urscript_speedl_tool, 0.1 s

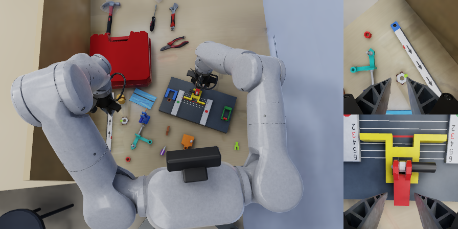R 141 1011 466, -2 100 -6, -95 0 32, 36. L -255 878 282, -2 96 -27, -86 12 50, 21. Camera 1057, 0 95 30, 100 0 0

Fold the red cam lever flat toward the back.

speedl(in_tool([0.000, 0.000, 0.000, 0.00, 0.00, 0.00]), a=5) # right
rq_move(142) # right
speedl(in_tool([0.000, 0.000, 0.000, 0.00, 0.00, 0.00]), a=5) # left
rq_move(190) # left
